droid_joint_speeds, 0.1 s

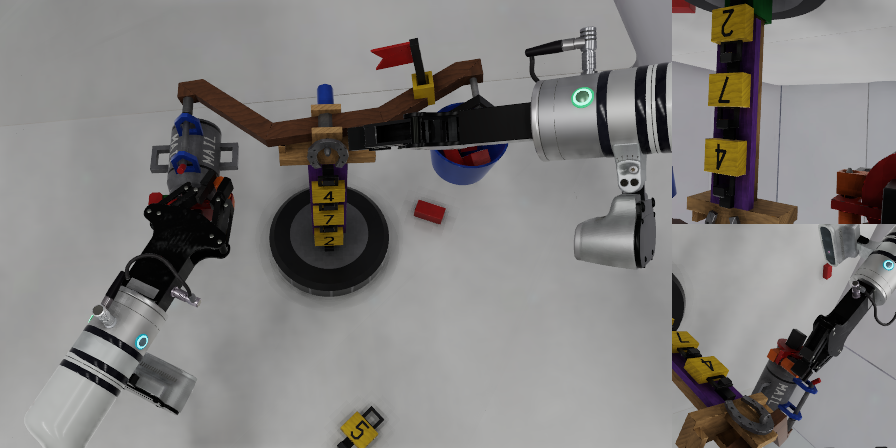R joints 27 77 -87 -94 104 68 -172, 397 -95 360, 33 81 -48, -41 58 70, 27. L joints 6 -128 107 76 41 30 -226, 442 56 233, 85 -53 0, 53 85 -2, 12. Camera 93 -28 799, 46 -5 -89, -11 -99 0

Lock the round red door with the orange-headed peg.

[0.00, 0.00, 0.00, 0.00, 0.00, 0.00, 0.00, 0.60, 0.01, 0.00, 0.02, 0.03, 0.01, -0.02, -0.01, 1.00]
